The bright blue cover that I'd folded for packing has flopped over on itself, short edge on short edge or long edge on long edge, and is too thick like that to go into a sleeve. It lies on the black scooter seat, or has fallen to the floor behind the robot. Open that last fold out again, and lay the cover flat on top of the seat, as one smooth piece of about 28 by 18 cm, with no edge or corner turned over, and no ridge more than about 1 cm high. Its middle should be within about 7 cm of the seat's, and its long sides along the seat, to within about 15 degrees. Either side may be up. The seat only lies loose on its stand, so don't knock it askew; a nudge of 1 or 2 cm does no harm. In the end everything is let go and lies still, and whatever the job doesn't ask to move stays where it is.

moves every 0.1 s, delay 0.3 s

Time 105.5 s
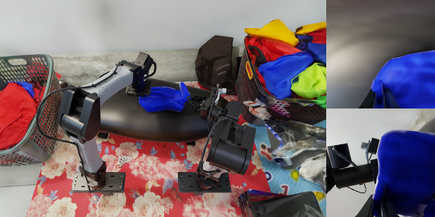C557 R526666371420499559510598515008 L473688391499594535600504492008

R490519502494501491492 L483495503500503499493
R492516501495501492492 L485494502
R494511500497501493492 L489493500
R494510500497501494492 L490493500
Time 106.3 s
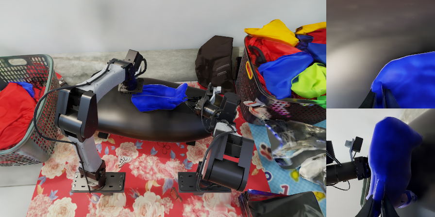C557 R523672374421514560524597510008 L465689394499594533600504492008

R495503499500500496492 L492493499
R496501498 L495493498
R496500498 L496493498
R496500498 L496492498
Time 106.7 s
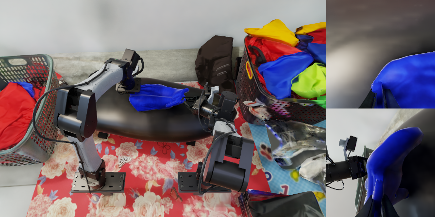C557 R522673374422517560528595510008 L462689395499594533600504492008

R496499497 L496492498
R496499498 L497493498
R498499498 L500494498
L502496498
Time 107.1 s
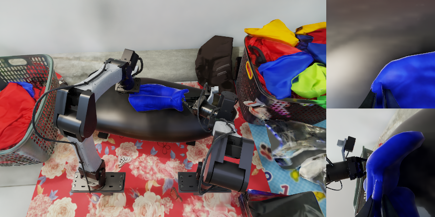C557 R521674374422518560529595509008 L462689395500594533600504491008

L503497498
L502498498
L502499498
L502499499
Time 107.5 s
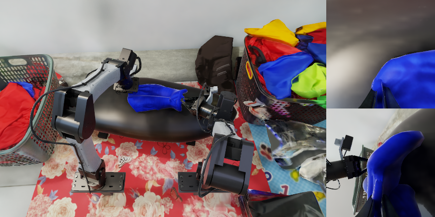C557 R521674374422519560530595510008 L461688395500594535599504491008

L502500499
L502500499
L502499499
hold
hold
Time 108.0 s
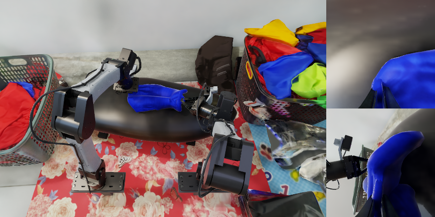C557 R521674374422519560530595510008 L460687395500594534599504490008

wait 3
R497502501499500498492 L497499502
R495504502499500496492 L494499503
R493506503499500494492 L492499503
R493508504499500493492 L490500503
R496507503499501494492 L490500503
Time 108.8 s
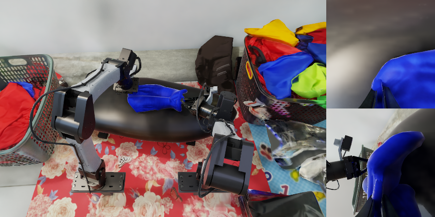C557 R520674374422519559531595510008 L460687394500594534599504490007

R497508503498501494492 L490501503
R497508503498501494492 L490501503
R497507503499501495492 L490502503
R496507503499501494492 L489502503
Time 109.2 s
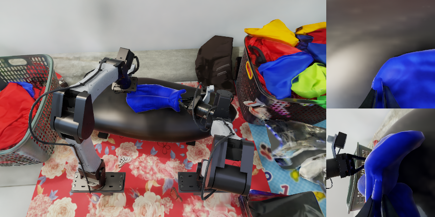C557 R518675374423524559536593509008 L459687395501594534600503491007

R496508503498501494492 L489502503
R496507503498501494492 L490502503
R498505502499501496492 L492502502
R500504502499501497492 L494502501
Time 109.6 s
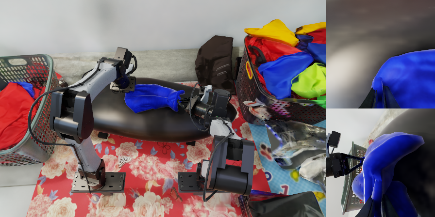C557 R516677374424528558540591509008 L457687395501594534600503491007

R501503501 L495502501
R501502501 L495502501
L495503501
L496503501
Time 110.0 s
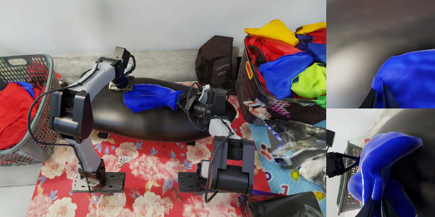C557 R516678375425531558543590508008 L456687396501594534600503491007

L497502501
L499501502
L499500503
L500500503
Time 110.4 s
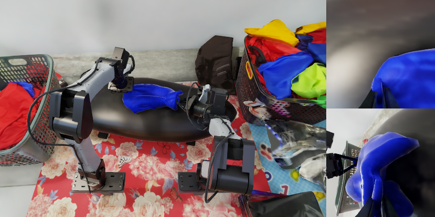C557 R516678375425532558544589508008 L455687395501594534599503490007

L500500503
L500500502
L501500502
L501499502
L501499502
L501499502
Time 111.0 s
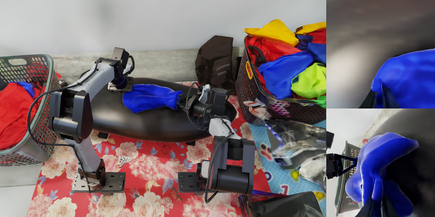C557 R516678375425532558544589508008 L455688395500594533599503490007

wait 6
R499500501493499501492 L499500501
R498499501486497502492 L497500501
R498500501480495503492 L496500502
R497504497475494504492 L495500501
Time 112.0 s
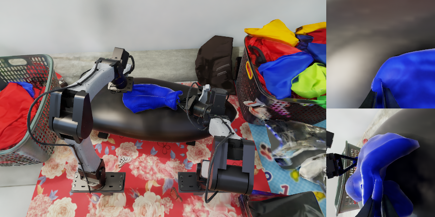C557 R516678375425532558544589507008 L455688396501594534599503490007

R495509492472493505492 L494500501
R494509487470493506492 L494501501
R493508485470492506492 L494501501
R493506484470492506492 L494501500
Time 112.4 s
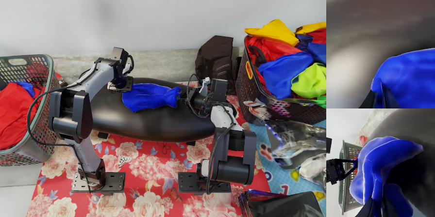C557 R516675380424540551545589496008 L454687396500594535600503491007

R493506483476494506492 L496501499
R493507481483496506492 L497501499
R494507481488497505492 L498501499
R494505485491498505492 L499501499
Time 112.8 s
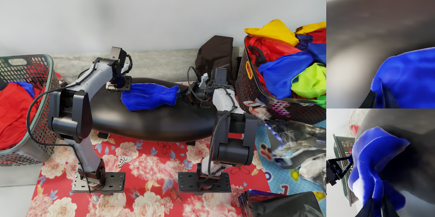C557 R516675382422550537544587478008 L452687397500594535600503491007

R495504488493498505492 L499501499
R495503490494499505492 L499501499
R496503492495499504492
R497503494496499503492
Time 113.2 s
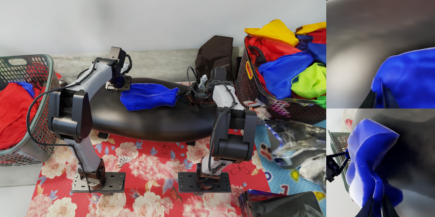C557 R515676379420552532544585472008 L452687397500594535600503491007

R498503495497499502492
R499502497 L501501499
R500501498 L501501499
L501501499
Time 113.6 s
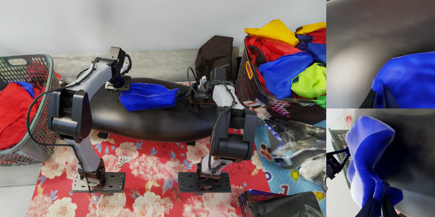C557 R515677378418550529542585469008 L452687397500594535599504491007

L501501499
L501501499
L501501499
hold
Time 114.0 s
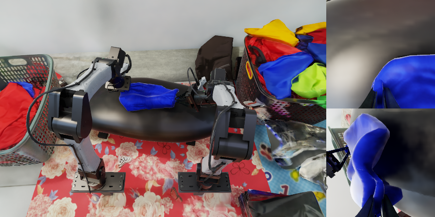C557 R514677377418550528542585469008 L452687397500594535599504490007

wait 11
R499504502499500499492 L499502498
R499507503497500498492 L498502498
R499510504496500497492 L497503498
R499512505495500496492 L496503497
R499513509497500494492 L495503497
R501515512498500492492 L494504497
R502514514500500490492 L494504498
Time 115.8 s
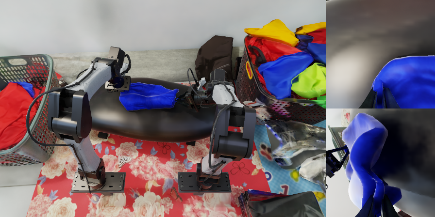C557 R514678377417549527540586468008 L452687397501594535600503491007

R503516515501500489492 L493504498
R504517514501500488492 L494504497
R505519515501501487492 L493504497
R505521515501501486492 L493504498
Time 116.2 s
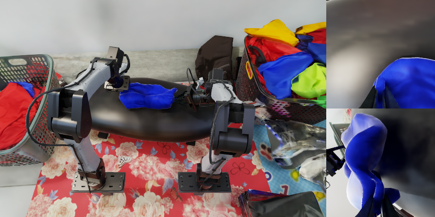C557 R512678378415547524539586468008 L451687397501594535600502491007

R506522514501501486492 L493504498
R507522512500502486492 L494504497
R508523509498502486492 L495504497
R508522507497503486492 L495504497
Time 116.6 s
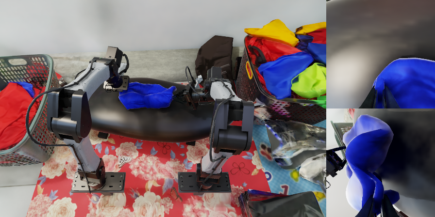C557 R511677380415546524539587471008 L450687397502594534600502491007

R508522506496503486492 L495504497
R509522506496503486492 L496502498
R509523506496503487492 L496500499
R509522505496504487492 L496499499
